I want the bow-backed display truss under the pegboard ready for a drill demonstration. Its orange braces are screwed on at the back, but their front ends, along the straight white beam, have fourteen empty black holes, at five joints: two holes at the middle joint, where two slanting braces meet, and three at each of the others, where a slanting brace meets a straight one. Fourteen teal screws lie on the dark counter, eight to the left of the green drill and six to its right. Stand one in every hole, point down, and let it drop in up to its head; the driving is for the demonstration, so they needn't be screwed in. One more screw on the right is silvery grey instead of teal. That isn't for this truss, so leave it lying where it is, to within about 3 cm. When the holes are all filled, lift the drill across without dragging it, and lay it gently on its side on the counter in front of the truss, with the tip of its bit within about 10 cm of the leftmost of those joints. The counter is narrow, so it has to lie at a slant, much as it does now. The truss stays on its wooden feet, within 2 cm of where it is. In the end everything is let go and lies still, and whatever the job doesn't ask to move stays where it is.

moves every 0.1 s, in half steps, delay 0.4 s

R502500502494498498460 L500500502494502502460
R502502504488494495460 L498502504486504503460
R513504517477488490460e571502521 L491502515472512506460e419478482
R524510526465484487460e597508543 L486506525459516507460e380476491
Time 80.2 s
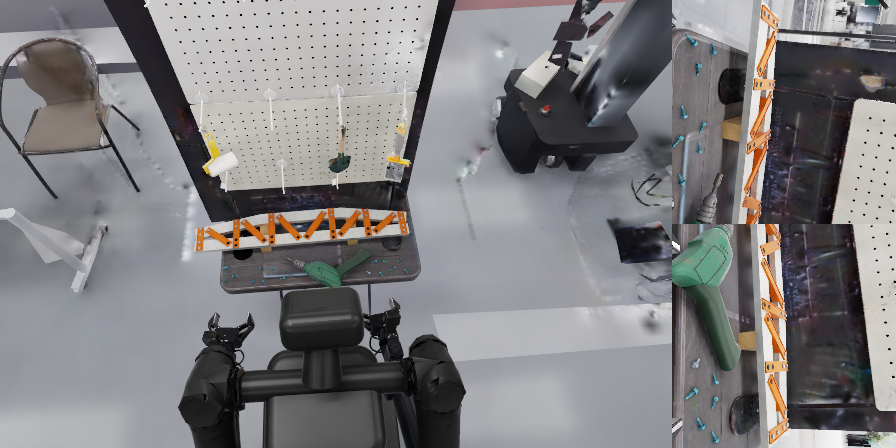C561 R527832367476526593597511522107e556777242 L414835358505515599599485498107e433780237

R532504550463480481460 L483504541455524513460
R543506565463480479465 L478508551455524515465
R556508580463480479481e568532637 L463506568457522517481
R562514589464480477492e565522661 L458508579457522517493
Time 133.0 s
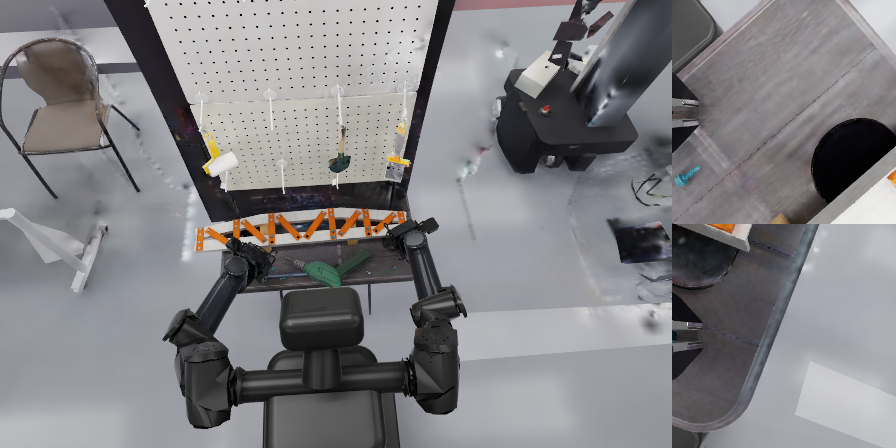C561 R560856418517598510548501412009e564771334 L428858395490599508563500578009e406777315

R460464525528460470492 L515456541532532526492
R458470527532458474492 L517460549534532523492
R456474527532458476492 L515466549537532521492
R460482525534460478492 L515476549537532519492
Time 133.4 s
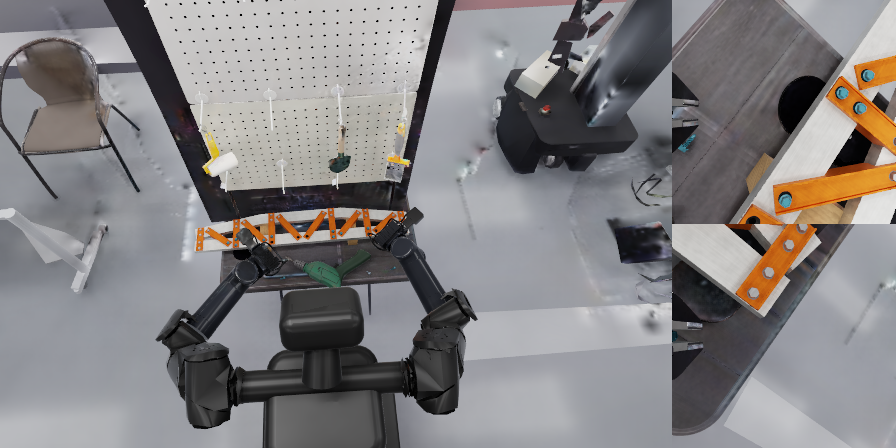C561 R555844423533587535572501430009e570774328 L430847402473590534579500562009e402776312

R456488527535460480492 L515484545537532517492
R462500521535460482492 L511492543539532515492
R465506520537460487492 L509498539539530515492
R477518514537462489492 L508510529537530511492
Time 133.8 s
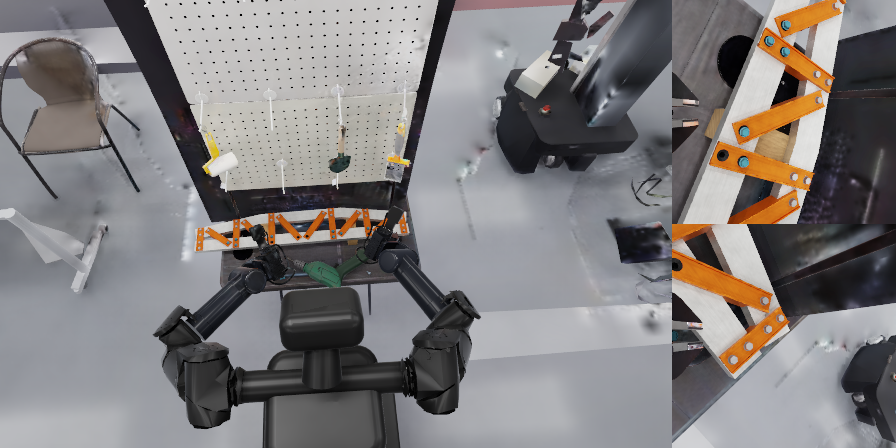C561 R546836431532567567590502455009e573775326 L433838413472572564591499541009e400775312

R479524511537462491492 L510520523537532509492
R488530503532468494492 L505526512534526506492
R494532498528472498492 L504528504530524502492
R502530496518482497492 L504524498520516501492
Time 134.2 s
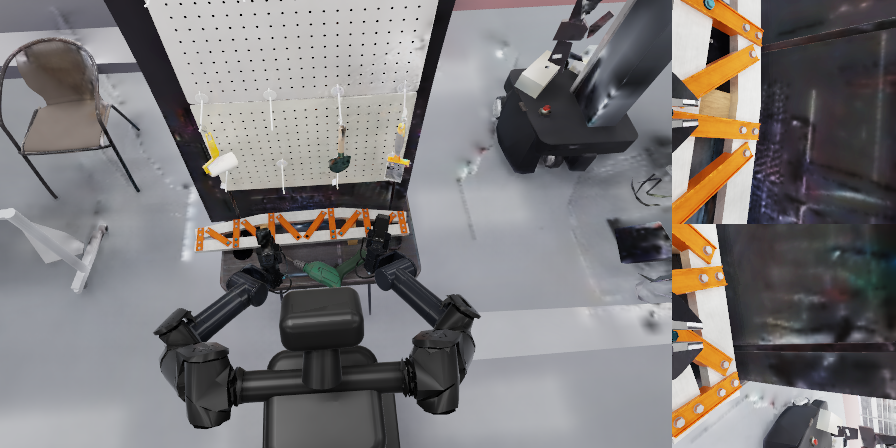C561 R537833438513540591599501485009e572777323 L436835424484545588598499518009e401776311

R508526495508490497492 L500522494510508501492
R506514496504496498492 L504508498504506498492
R506506500 L500506498
hold
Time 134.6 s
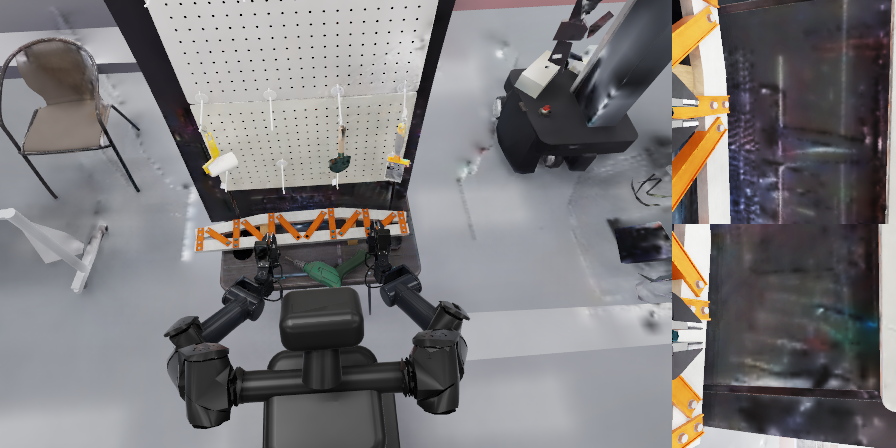C561 R534837439493519598600501507009e567779322 L436838426498524597600501502009e405779310

R504498502
R504496504
R504498504
R504498502
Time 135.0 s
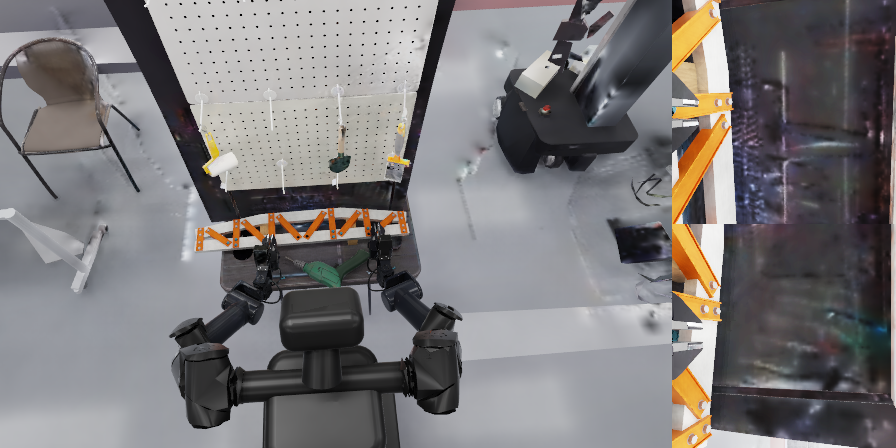C561 R534839438491518598600500509009e563780322 L437839426501522598600500499009e407780310

R502498502
hold
hold
hold
hold
